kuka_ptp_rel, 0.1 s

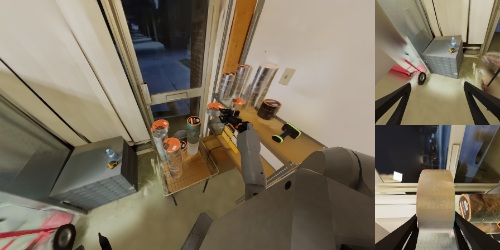R joints 6 -1 -59 112 -114 -39 -27, 403 -658 124, 97 -26 -3, -3 1 -100, 52. L joints -30 15 0 -133 -4 35 0, 444 249 37, 93 0 -38, -11 -95 -28, 89. Torso joints -135. Base. Head -51 43. Camera 180 -6 601, 47 -56 -68, -77 -63 -1

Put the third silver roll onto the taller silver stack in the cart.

R: PTP_REL {A1 1.86, A2 -0.75, A3 1.79, A4 0.35, A5 -2.85, A6 -1.13, A7 -0.17}
R: GRIP(11.1)
L: GRIP(89.3)
